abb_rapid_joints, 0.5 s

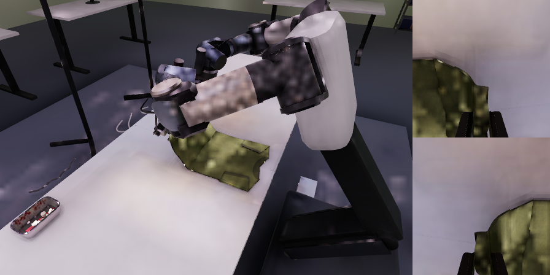R joints -76 -45 59 -97 -55 83 67, 410 -105 147, 21 0 -98, -98 -1 -21, 13. L joints -78 51 -62 -96 62 81 -66, 404 126 146, 14 0 -99, 99 3 14, 12. Camera -84 792 755, 36 -70 -61, -89 -46 0
T_ROB_R: MoveAbsJ [-76.0,-45.4,59.4,-96.9,-54.8,83.0,67.4], vmax, fine, tool0;
T_ROB_R: g_MoveTo 12.9;
T_ROB_L: MoveAbsJ [-77.7,50.9,-62.4,-96.2,62.3,81.1,-66.5], vmax, fine, tool0;
T_ROB_L: g_MoveTo 12.0;

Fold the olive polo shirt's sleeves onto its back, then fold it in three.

T_ROB_R: MoveAbsJ [-74.3,-50.1,58.5,-112.4,-55.2,88.8,75.9], vmax, fine, tool0;
T_ROB_R: g_MoveTo 9.2;
T_ROB_L: MoveAbsJ [-78.1,56.7,-63.1,-111.7,63.7,84.6,-76.1], vmax, fine, tool0;
T_ROB_L: g_MoveTo 7.8;
